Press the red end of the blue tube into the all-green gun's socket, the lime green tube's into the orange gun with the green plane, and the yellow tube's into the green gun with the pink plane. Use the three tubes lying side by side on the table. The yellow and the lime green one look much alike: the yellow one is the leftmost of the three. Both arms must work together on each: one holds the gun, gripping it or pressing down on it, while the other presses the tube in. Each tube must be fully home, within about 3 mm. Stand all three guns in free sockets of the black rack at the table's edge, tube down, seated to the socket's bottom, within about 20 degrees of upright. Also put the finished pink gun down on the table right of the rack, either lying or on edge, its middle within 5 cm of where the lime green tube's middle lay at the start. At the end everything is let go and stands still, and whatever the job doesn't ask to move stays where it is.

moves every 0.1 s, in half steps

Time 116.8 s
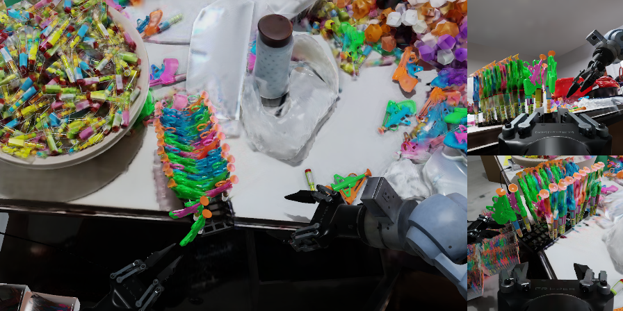C562 R517762358427561531544507589071e627702263 L477769346574469560565513426022e422760216

R514496497496508496500 L486496479496498502500e511498465
R516494499496508494500 L486492475496496500500
R514492499496508496500 L490492479496496500500
R516492501496508496500e510474497 L505488480490494503500
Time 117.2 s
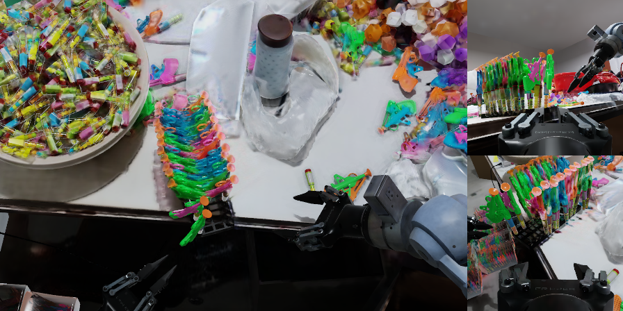C562 R521761358431565533550509586071e628700262 L474771341573475564567510427022e423759208

R520494499496510496500e510468497 L517482483484492505500
R524494498496510494500 L524474478484492503500
R514498497498506496500 L519474485494494500500
R512496499498506496500 L519476487492494503500
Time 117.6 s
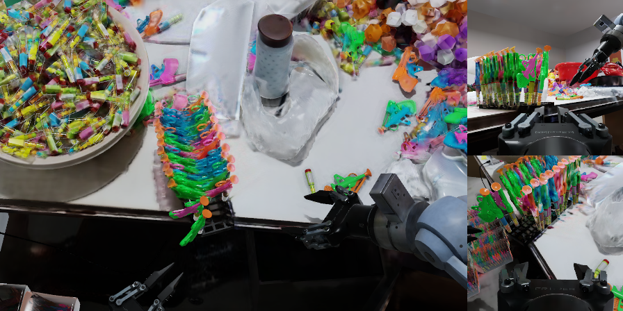C562 R524761359435567536556510582071e630696261 L477770338570483569571504429022e424756199

R516494499496508496500e506472500 L521480486486492503500e481476461
R520492501496510496500e508464499 L527472482486492503500e475472458
R516496499498506496500 L527478482490496503500
R514498497496506496500 L529474486490496503500
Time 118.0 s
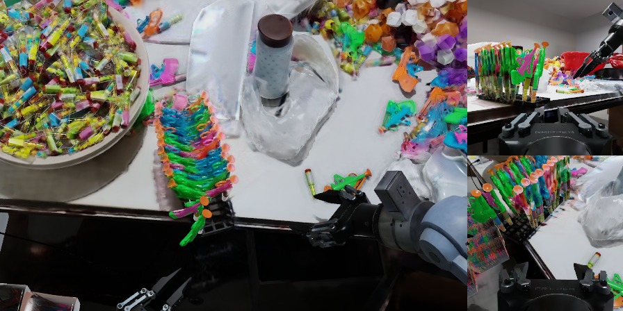C562 R528760359439570538562511578071e631691261 L481770336566496575575498434022e421752191

R520496499494510494500 L529478492484492503500
R522492500496512494500e504466500 L535472489484492503500e490482477
R512492499498506498500e504460504 L525472492492496501500e479486490
R514496497498504496500 L528474494492496501500
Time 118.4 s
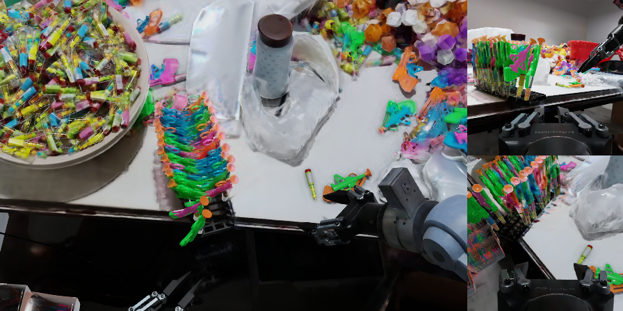C562 R532759359444573539567512573071e632686261 L485769334561508579579493439022e420749187

R520496499496508494500 L528480500484492503500
R522494500494510494500 L538472499484492503500e500500500
R512494501496506498500e500466504 L528470502492496501500e490500507
R512494501498506498500e500458504 L530472504494498500500
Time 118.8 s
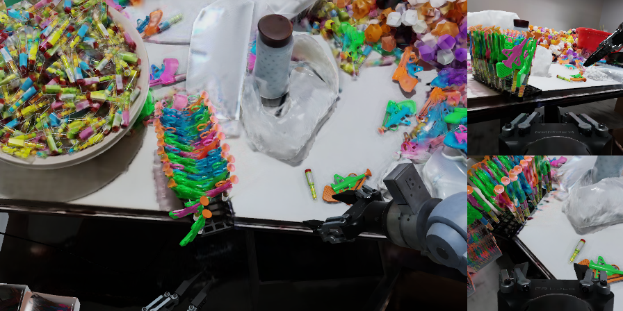C562 R535758359448575540572513568071e632683261 L489769334556520580583488445022e420749187

R520498501498508494500 L527476512488494503500
R516496499496508494500 L535470511488492501500
R516496497496508496500 L531466512492494501500e500516530
R514494499498508496500e498464504 L533470514492494499500e493516539
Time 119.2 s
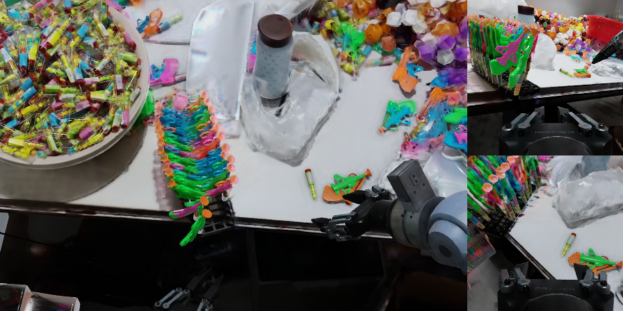C562 R539758359453578541577513563071e632679261 L494768336551530581586485452022e423753191

R514494499496508496500e496456506 L531474518490496501500
R516496501496506494500 L535472517490496501500
R514496501496506496500 L532468522492494501500
R512498499498506498500 L529472516494496500500e494518553
